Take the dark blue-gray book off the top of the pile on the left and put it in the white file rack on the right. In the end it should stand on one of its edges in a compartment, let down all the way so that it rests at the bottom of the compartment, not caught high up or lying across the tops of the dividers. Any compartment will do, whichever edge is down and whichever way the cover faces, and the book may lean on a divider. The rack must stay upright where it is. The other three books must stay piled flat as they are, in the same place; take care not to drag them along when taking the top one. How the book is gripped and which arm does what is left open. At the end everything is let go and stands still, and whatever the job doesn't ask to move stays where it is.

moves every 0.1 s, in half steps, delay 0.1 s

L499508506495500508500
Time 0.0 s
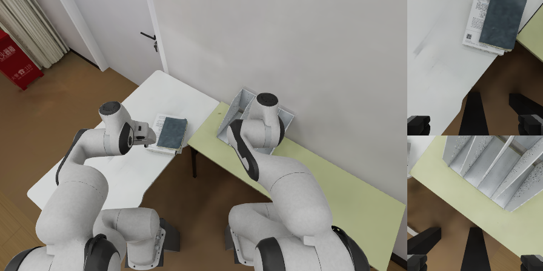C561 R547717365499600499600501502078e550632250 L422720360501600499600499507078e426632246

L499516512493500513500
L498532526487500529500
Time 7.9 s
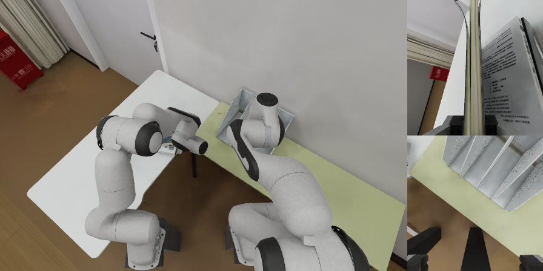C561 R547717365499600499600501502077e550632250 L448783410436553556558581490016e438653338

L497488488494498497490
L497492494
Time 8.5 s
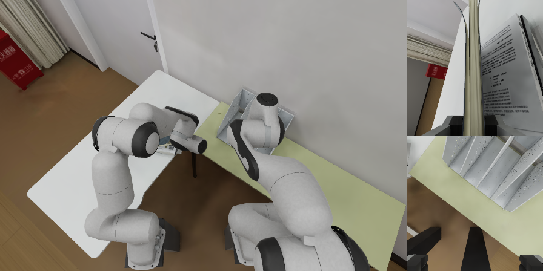C561 R547717365499600499600501502077e550632250 L448781408436555554559580488016e437651336

L502502502
L502504502
L500502502
L500502502
L500502502
L500502502
L500502502
L500502502
L500502502
L500502502
L500502502
L500502502
L502490502
L504476500
L510448497
L517422493
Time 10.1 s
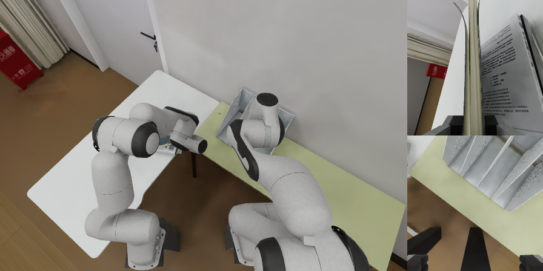C561 R547717365499600499600501502077e550632250 L448781408436556553560579488016e437650336

L534390481499506492490
L547368468495510486490
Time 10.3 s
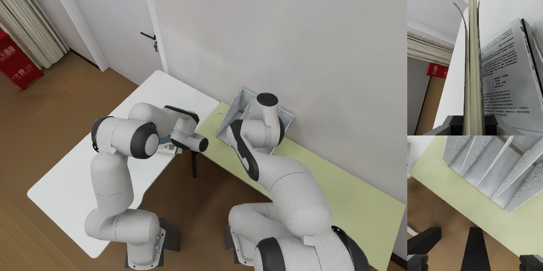C561 R547717365499600499600501502077e550632250 L450777409436556552560579488016e437648334

L565364448487520467490
L574364435482528450490
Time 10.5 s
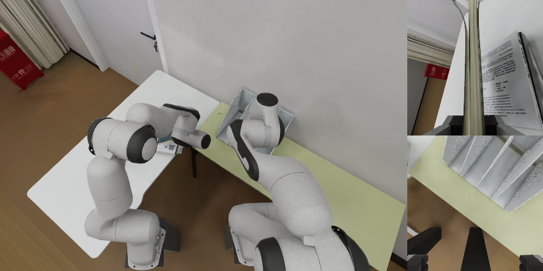C561 R547717365499600499600501502077e550632250 L455769408440560553563576486016e436644328

L575380427479532440490
L569396422478532438490
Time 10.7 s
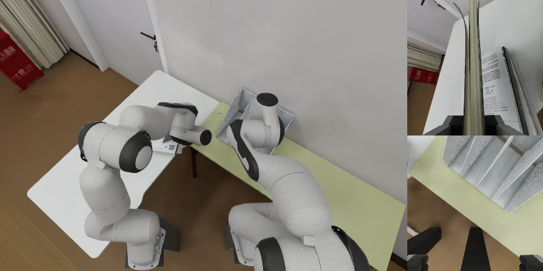C561 R547717365499600499600501502077e550632250 L463761405452570553572566477016e435637319

L570418420476532436490
L574434420476534436490
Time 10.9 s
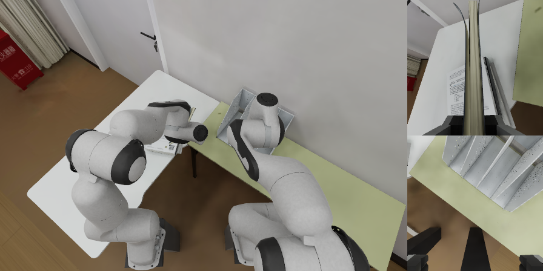C561 R547717365499600499600501502077e550632250 L470753401470581551580551467016e433632310

L580450421478532438490
L556464439486524455490
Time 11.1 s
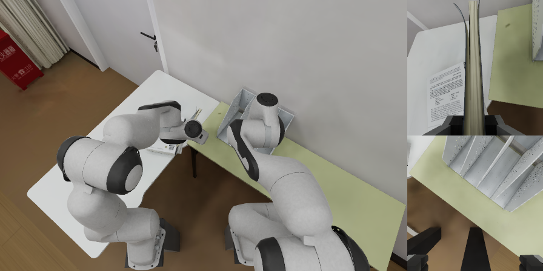C561 R547717365499600499600501502077e550632250 L477749396489588546584533457016e432630304

L547474446489518465490
L541478452493516469490
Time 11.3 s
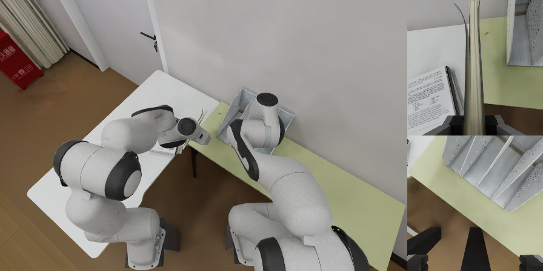C561 R547717365499600499600501502077e550632250 L482746392503591542585520451016e433629301

L559480445491518465490
L574480439491520463490
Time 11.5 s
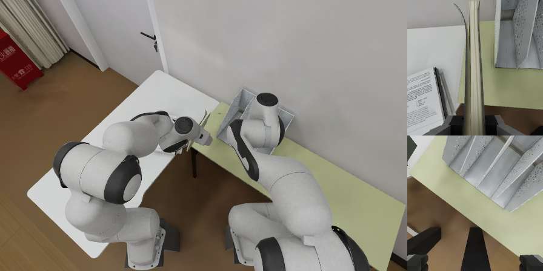C561 R547717365499600499600501502077e550632250 L486745390511592538585511448016e433628299

L580484435495518469490
L586488434496516474490e529496465
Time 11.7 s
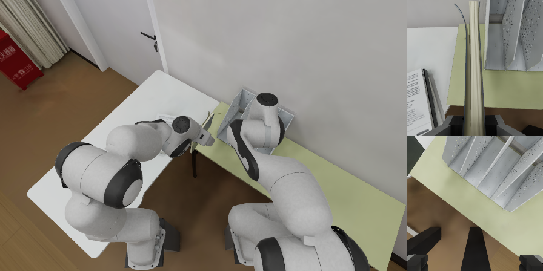C561 R547717365499600499600501502077e550632250 L490745388519592535584504445016e435628298

L576492439500514480490e525498472
L561496447501510486490
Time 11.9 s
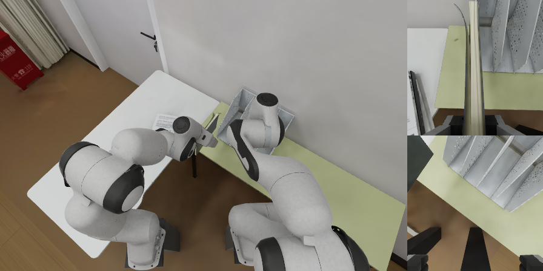C561 R547717365499600499600501502077e550632250 L495744385525591532582497443016e437628296

L535496467505506494490
L509494489506502499490
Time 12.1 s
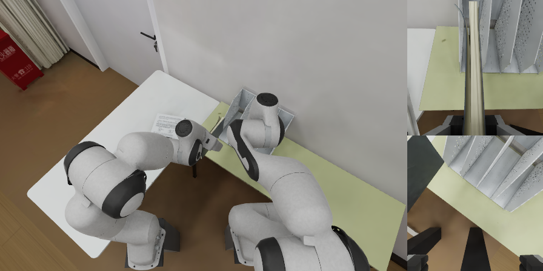C561 R547717365499600499600501502077e550632250 L501744380530591530580493440016e438628295

L494494499506498501490
L492494501506498501490
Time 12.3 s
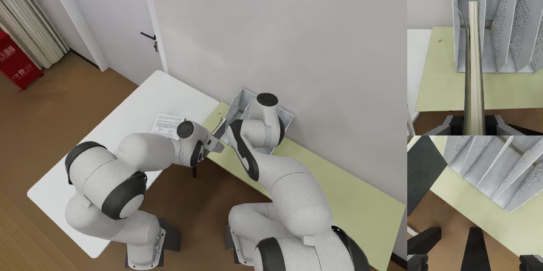C561 R547717365499600499600501502077e550632250 L502744379530591530579493440016e438628295

L492494501506498501490
L492494501506498501490
